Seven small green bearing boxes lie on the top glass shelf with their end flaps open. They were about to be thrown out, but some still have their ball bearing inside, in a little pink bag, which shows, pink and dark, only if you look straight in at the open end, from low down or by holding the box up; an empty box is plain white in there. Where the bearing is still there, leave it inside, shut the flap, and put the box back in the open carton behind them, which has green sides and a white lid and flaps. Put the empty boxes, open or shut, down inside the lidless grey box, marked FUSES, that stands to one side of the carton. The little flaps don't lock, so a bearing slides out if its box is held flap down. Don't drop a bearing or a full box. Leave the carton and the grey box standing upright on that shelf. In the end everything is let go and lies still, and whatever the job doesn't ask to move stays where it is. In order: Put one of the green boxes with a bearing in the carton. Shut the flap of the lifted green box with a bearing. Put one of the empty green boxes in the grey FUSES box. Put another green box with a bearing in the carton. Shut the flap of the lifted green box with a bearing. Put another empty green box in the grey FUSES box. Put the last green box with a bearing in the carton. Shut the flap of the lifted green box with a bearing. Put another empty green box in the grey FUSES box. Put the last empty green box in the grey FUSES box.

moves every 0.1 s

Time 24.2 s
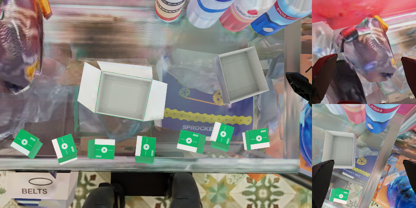C587 R567637266479587545593504536082e564608209 L428637266527565571594498466082e424629203

R498500499499496500500
R497500498499492499500
R494500496498486498500
R490499495497481498500
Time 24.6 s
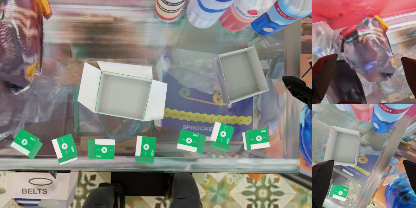C587 R565637265474588540588505546082e564607209 L428637266527565571594498466082e424629203

R486499492496479497474
R484499490497478497474
R477500487496477497486
R473501486496477497500
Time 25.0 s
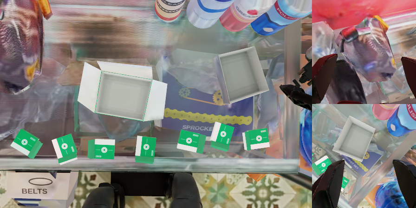C587 R560637262469590530574504568057e564605207 L428637266527565571594498466082e424629203

R470501485496477497500
R470502484496477497500
R470501483497477497500
R471501483498477497500
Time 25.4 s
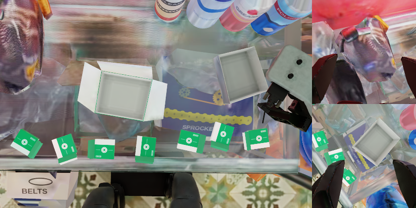C587 R549637256466593516552504586057e564602206 L428637266527565571594498466082e424629203

R471500484498477497500
R470499485498478497500
R470501484498478496500
R470504484499478496500
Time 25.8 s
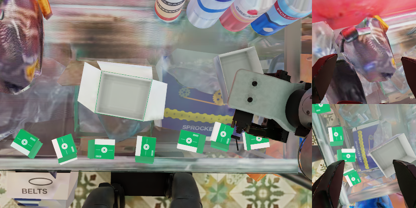C587 R539638250468595504526504596057e564600205 L428637266527565571594498466082e424629203

R470505484500477496500
R470505485500477497500
R469505486501477497500e492491503
R470505487501477497500e490490504
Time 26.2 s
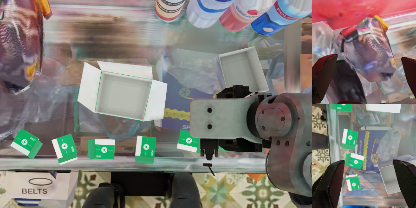C587 R531640245472596496502505600057e562599206 L428637266527565571594498466082e424629203

R473510487500478496500
R476515487500478496500
R476514489502478497500
R477515489502478497500
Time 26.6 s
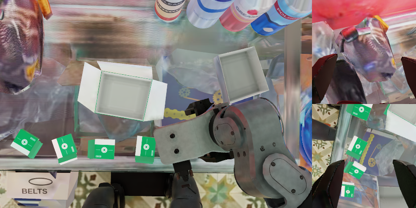C587 R521645239480597488471506596057e558597209 L428637266527565571594498466082e424629203

R478516491503478497500e489497507
R480517493504477497500e488497507
R482519492503478497500
R482522491502478497500
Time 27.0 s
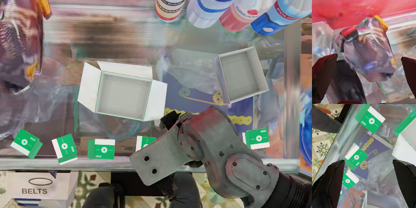C587 R514652236488598486446506584057e554598212 L428637266527565571594498466082e424629203

R484521494504478497500
R485520496505478498500
R486518497505478498500
R486517497505477498500
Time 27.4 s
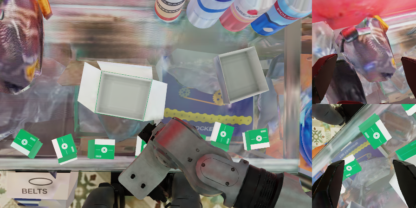C587 R509659233495599487425505566057e550600215 L428637266527565571594498466082e424629203

R488515498505477498500
R489514498505478499500e488501506
R493508500504486500500e491498503
R494507500504486499500
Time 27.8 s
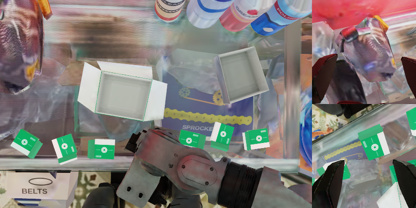C587 R506664231499599490412504547057e547601217 L428637266527565571594498466082e424629203

R494507500504485499500
R493505501504486500500
R495505502504486500500
R494505501505484500500
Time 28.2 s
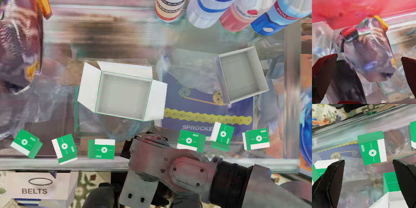C587 R504666231502600493405504531057e545602218 L428637266527565571594498466082e424629203

R495504502504486500500
R495504501504486500500
R495504501504485501500
R496503502504488501500
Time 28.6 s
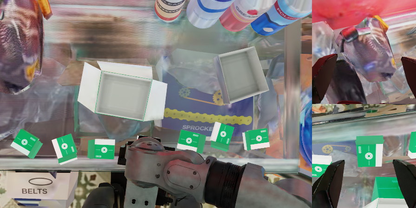C587 R503668230503600498401503514057e543602219 L428637266527565571594498466082e424629203

R497502501503491501500
R498501501501495500500
R498500501
R498500502
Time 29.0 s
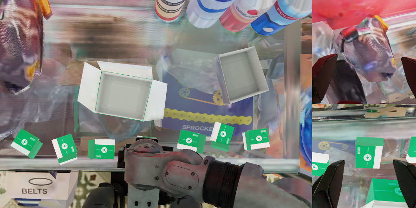C587 R502668230503600499400503508057e543602219 L428637266527565571594498466082e424629203

R498499503
R498499502
R498499502
R498499502
R498499502
R498499502
R498499502
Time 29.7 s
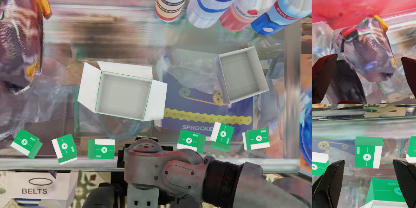C587 R502668230502600499400503508057e543603219 L428637266527565571594498466082e424629203

R498499502
R499499501
hold
hold
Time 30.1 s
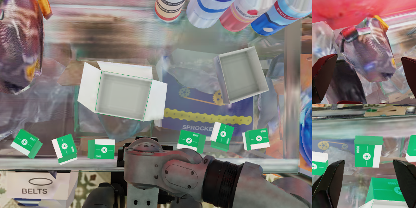C587 R502668231502600499400502508057e543603219 L428637266527565571594498466082e424629203

R500502503501501501500 L502500499499503502463
R501504505501502501500 L503500498499506503463
R501512505 L508500495498512506477
R501519505 L512500492498516508494
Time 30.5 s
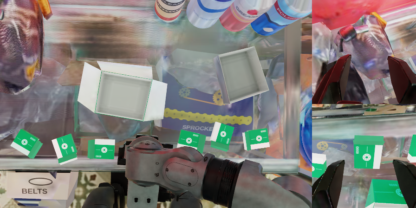C587 R502671231502600499400502509057e543604220 L429637265529568568591502459046e423628202

R502521504 L517500489498518509500
R502518503 L522500487499520509500
R501511503 L527500483499520510500
R501506502 L529500481500520510500e494492488
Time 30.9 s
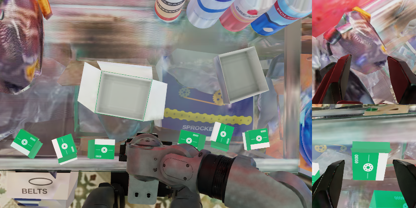C587 R502677232502600499400502509057e542607221 L436637260535573559578511439045e421626199

R501502502 L531500479502520510500e494492488
L532501479502520509500
R501501501500501499471 L534499480504521509500
R501501500500501499471 L531496480505520509500
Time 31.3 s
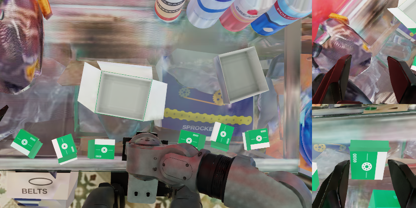C587 R502677232501600500400501509041e542607221 L447638253540576551559521422045e420625196

R501501500500501500483 L530498479506520509500
R501501500500500500491 L530498480507520509500
R501491499499501499491 L530499480508520508500
R502481499499501499491 L529499480508520507500e498498494
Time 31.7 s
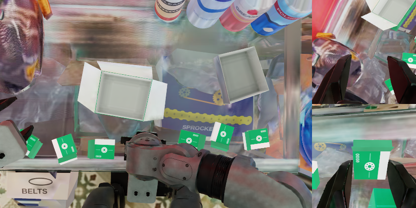C587 R502675233502600500400502510037e542607220 L457638246543577547536533413045e419625195

R500468499497506500490 L527501481509520506500e497499494
R498461497494510502490 L527500482510520506500
R497472497495509502490 L519499489507514503500
R496480497493513503490 L518500489508514503500
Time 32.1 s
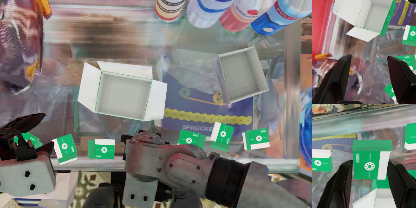C587 R502665232501600495402502519037e544602219 L465639240548576544514543411045e419625193

R496483497492517503490 L519502488508516503500
R495481498491521504490 L522503486511520503500
R494481498491522505490 L521502487512521503500
R493483498490522506490 L519503489513520502500
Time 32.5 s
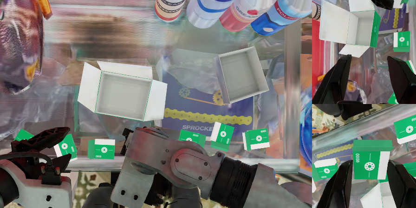C587 R501660231496599486409502541037e544600218 L473642235555574539491552415045e419629192

R493483498491522506490 L518502489514520502500
R493485498491522506490 L516503490514520500500e499512491
R494487498492522506490 L515503491514521500500e499512491
R494491498492521507490 L514503493514521498500
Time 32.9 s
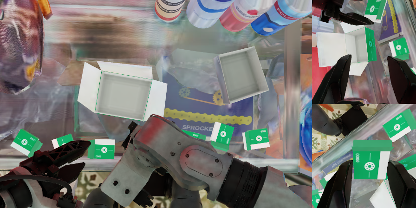C587 R500656230486596478422503563037e546599217 L479644230565568534470563429045e419634189

R494493498493521508490 L513502494514520497500
R494495498494520509490e508495495 L511505494512520497500
R495497498494520508490e508496495 L509504494511520497500
R497499498495513505490 L505504497507513499500
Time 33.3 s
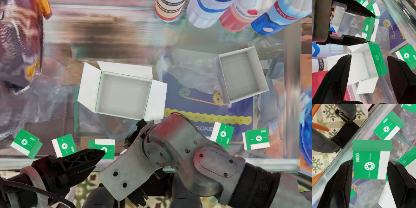C587 R498655230472593477439501579037e549598215 L483644228575561526458574448045e421641189

R498500498495513505490 L504504497506513498500e501504500
R498499499496515506490 L505505496506514497500e502504501
R498499499496513505490 L504503498505512496500
R497498498497512506490 L504503497506514495500
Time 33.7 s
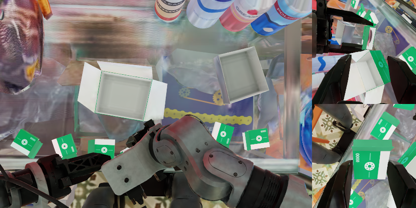C587 R498655230464591478452502588037e551599214 L485645227581556518454579461045e422643190

R496498499497512507490 L505502497507517494500
R497498499497511506490 L505503496507519494500
R497498499498508504490 L504504496506518494500
R498497500499505503490 L502504497504513496500e503498508
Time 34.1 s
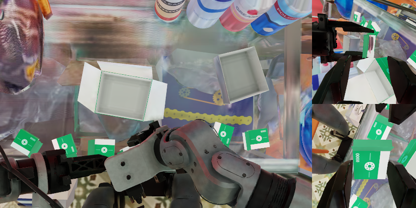C587 R497655229457588480462502593037e553599213 L486646227586550507452585478045e425646193

R498498499499503502490 L501502497502510496500e499494505
R498498499 L500500497500506497500
R499498500 L502499498499503497500
R499498500 L501498499
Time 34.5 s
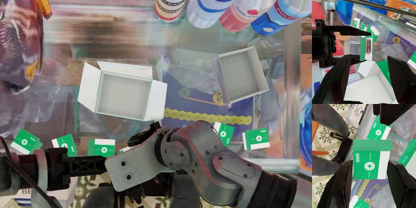C587 R497655229456588481464502593037e554599213 L486647227587549502452586483045e425645194

R499498500 L501498499
R499498500 L500498499
R499498500 L500498500
R499498500 L500498500
R499498500 L500498499
R499498500 L500498499
L500498499
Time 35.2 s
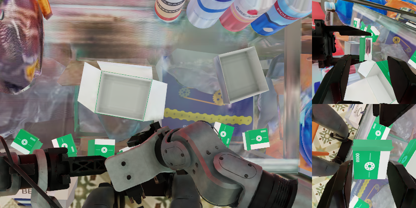C587 R497655229455587481464502593037e554599213 L486647227588548501453586483045e425645195

L501498499
L501498499
L503500500
L506503500
L511507501
L514510502
L513510502
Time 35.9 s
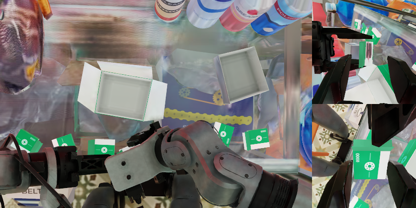C587 R497655229455587481464502593037e554599213 L490649227588547501454587482045e426647195

L510508502
L504508500
L499508499
L494507498
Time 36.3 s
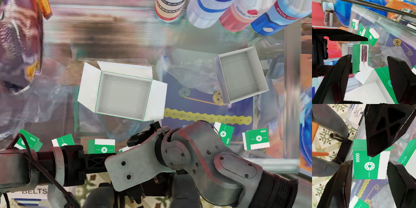C587 R497655229455587481464502593037e554599213 L491652227588547501453587482045e427649195

L492505498
L491506498
L492505498
L493507498
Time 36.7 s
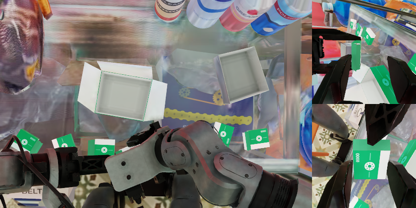C587 R497655229455587481464502593037e554599213 L488654226588547501453587482045e427649193

L494508499
L497507500
L500507501
L504505502
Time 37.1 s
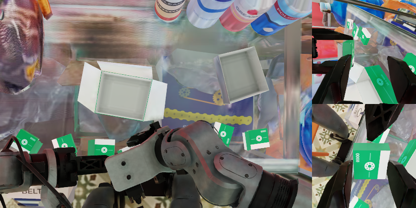C587 R497655229455587481464502593037e554599213 L488656226588548501453587482045e427650192

L506504503
L507503503
L506503502
R498500499 L504502501
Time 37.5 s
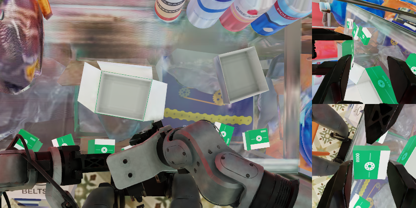C587 R498655230456588481466503594037e554599213 L489657226588548501453587483045e428651193

R497499498 L503501501
R496499498 L501497500
R496499498 L499492499
R496499498 L495485498
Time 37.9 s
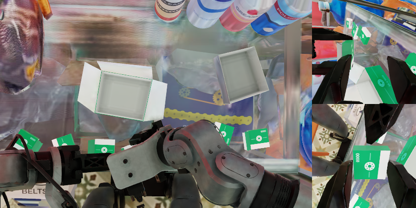C587 R498655230455587481465502594037e554599213 L489656226587549501452586483045e427650193

R497499498 L492478496
R499501498 L493478496
L495482497
L498489498
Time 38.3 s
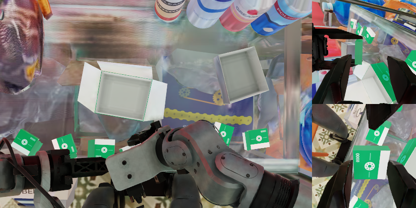C587 R497655230455587481464502593037e554599213 L486651225587548501452586482045e425646193

L499494499
L500497499
L500497499
L500498499
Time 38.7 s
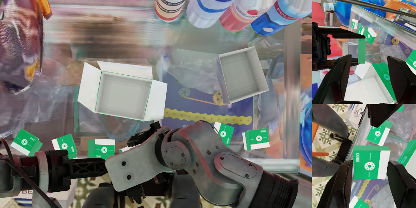C587 R497655229455587481464502593037e554599213 L486650225588548501453586483045e424646193

hold
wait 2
R499500503502496498490 L499499500500500503500
R499500506503493496490 L497499501500499507500
R498500516506488493490 L492500503501499514500
